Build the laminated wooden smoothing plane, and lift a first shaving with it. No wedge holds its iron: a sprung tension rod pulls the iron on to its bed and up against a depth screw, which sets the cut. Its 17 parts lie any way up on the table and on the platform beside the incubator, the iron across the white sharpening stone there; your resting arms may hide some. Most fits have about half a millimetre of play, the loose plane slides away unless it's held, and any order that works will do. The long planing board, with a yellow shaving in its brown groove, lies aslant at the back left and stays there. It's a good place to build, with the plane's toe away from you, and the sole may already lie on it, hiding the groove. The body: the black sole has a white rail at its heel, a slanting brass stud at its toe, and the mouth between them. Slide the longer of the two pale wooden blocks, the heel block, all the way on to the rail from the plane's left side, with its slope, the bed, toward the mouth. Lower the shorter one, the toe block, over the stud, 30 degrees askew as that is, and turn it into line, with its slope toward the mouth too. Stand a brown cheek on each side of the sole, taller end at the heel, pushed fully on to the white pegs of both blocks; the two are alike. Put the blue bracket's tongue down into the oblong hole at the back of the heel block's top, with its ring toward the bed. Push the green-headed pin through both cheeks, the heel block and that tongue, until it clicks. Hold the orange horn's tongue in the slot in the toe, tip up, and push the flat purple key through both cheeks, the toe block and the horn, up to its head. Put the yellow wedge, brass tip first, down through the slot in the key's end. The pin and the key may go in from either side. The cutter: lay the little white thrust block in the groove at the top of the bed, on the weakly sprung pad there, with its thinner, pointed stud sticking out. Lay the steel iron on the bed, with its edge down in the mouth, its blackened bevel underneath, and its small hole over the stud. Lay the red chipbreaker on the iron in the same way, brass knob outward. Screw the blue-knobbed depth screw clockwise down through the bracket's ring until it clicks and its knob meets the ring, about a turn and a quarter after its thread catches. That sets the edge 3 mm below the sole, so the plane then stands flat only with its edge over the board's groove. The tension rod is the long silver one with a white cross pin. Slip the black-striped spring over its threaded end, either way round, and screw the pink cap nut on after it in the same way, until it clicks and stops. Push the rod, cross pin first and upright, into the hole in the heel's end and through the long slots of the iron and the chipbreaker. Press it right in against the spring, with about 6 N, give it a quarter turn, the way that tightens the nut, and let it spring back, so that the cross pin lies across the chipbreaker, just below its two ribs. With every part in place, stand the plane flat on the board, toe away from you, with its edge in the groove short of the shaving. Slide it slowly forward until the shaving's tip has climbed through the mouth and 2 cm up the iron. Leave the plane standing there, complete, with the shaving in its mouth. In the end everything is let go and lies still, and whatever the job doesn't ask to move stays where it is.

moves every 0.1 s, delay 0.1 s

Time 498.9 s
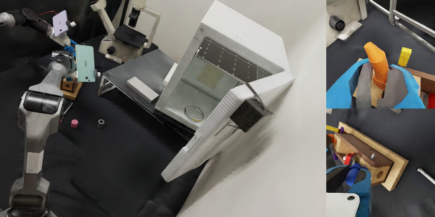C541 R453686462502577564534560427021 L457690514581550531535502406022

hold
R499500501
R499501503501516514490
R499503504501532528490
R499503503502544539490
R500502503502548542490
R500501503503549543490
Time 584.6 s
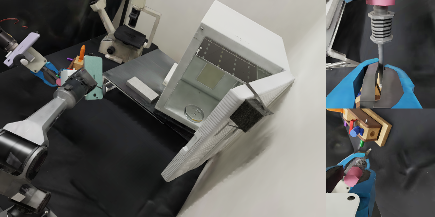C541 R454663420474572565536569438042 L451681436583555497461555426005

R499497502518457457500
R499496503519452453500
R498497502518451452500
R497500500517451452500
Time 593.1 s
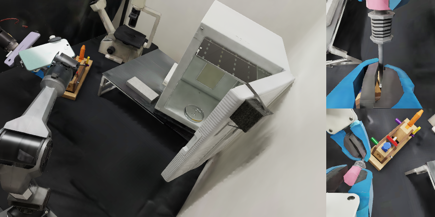C541 R453664423481572567585478548026 L450681437583556498462555426005

R499510503485549548490 L501499498
R499510503485549548490 L501499498
R499510503485549548490 L501498498
R499508502485550549490 L502497498
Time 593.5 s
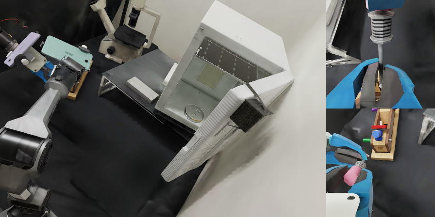C541 R453664423482572566595529494026 L450681437583556498461555426005

R499508502485550549490 L502497498
R499508502489534534490 L502497498
R498507502493518519490 L502497498
R498507502497506507490 L501497498
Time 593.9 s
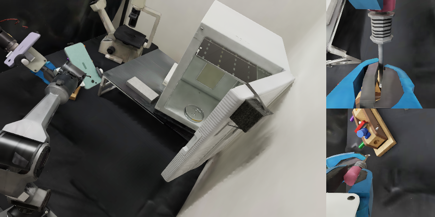C541 R453665423482573566566559453026 L450681437583556498461555426005

R498507502498502504490 L501498498
R500500500500500500490 L501498498
L501498498
L501498498
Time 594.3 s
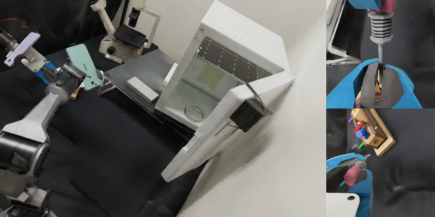C541 R454664423482572566565559453026 L450681437583556498461555426005

hold
R499502500
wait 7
R500500500
R501500499
R501499499
R500499499500500500516
R500499499500500501516
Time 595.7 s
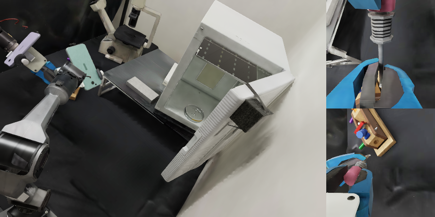C541 R454664423482572567565559453030 L450681437583556498461555426005

R500499499500500501511
L498501511501497500496
L497503515501496500496
L497503514501496500496
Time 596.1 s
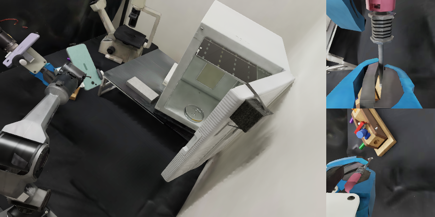C541 R454664423482572567565560453040 L451680433583555494459554427005

R500500498504484484500 L498503511501497500496
R500500498508468469500 L498503509501497500496
R500500499511456457500 L499503506
R499501498511451453500 L499503503
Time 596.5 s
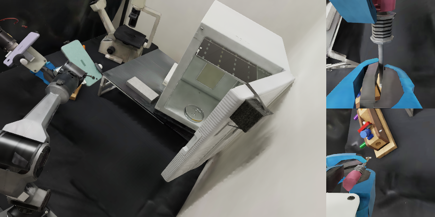C541 R454663424482571568587544477040 L451680436584555497461556427005

R499502497511450451500 L499503500
R499503496511450450500 L500502499
R499504496512450450500
R500503497512450450500
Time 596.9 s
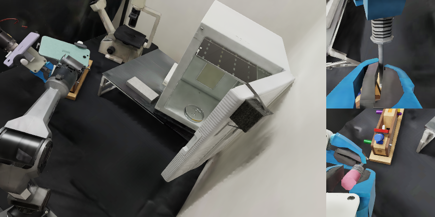C541 R454663424482571568594493533040 L451680436584555497461555426005

R501503497512450450500
R501502498512450450500
R502501498512450450500
R501501497512450450500
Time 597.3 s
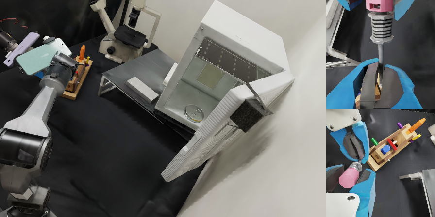C541 R453664424481572567548447570040 L451680436584555498461555426005

R502501497512449449500
R503500496513449449500
R502499497513449449500
R502498498514449450500
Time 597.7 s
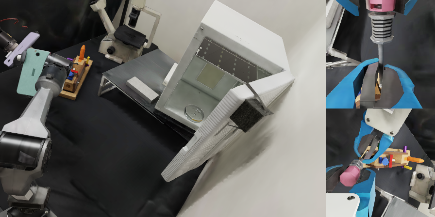C541 R454665423481573566473432568040 L451680436584555498462556426005

R501497500514449450500
R502496500515449450500
R502496500515449450500
R501496500515449450500
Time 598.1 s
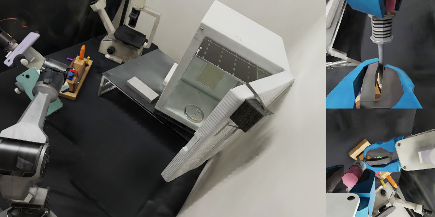C541 R453665423480573565414455524040 L451680436584555498462556426005

R502495501511466465500
R503495501507482481500
R504495501504495493500
R504496500503498496500
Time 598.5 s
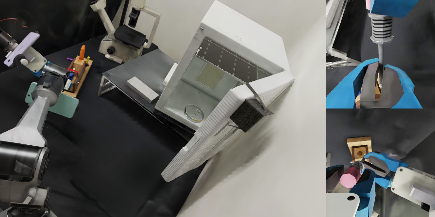C541 R453665423480573565402479494040 L451680436584555498462556426005

R504496500502499497500
R503496500502499497500
R503497500
R502498500
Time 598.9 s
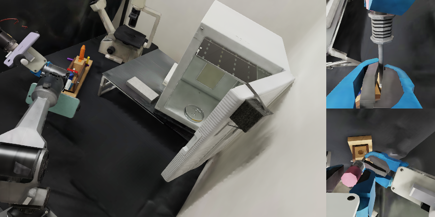C541 R453664423481573566402481493040 L451680436584555498462556426005

hold
hold
hold
hold
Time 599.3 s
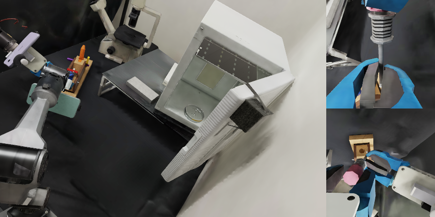C541 R454664423482573566402482493040 L451680436584555498462556426005

R499500499500498499500
R499499498500497498500
R499499497500495497500
R500499495500494496500
R501499494500494497500
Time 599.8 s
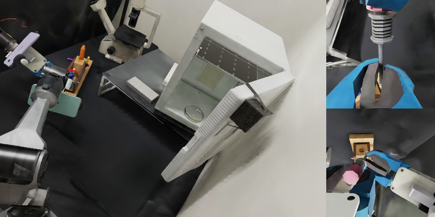C541 R454663423482572567402487487040 L451680436584555498462556426005

R500500494499494497500
R500501495499497499470
R499502495498498500470
R500501497498500501483
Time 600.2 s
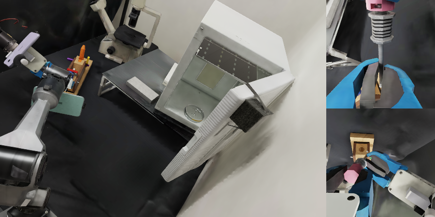C541 R454663422481573566402490482026 L451680436584555498462555426006

R500501497498500501485
R500501497498501502485
R500501497498501502485
R500501498
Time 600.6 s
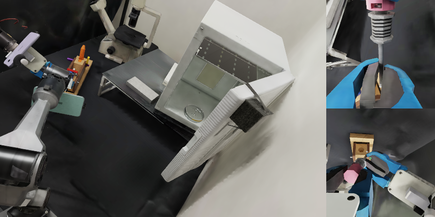C541 R454663421480573566402490482026 L451680436584555497461555426006

R500501498
hold
hold
hold
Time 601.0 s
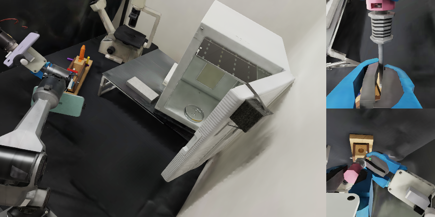C541 R454663421480573565402489483026 L451680435584555497461555426005

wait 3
R500501500498507507490
R500501500496515514490
R499502501494521520490
R499503503494523521490
R498504504493523521490
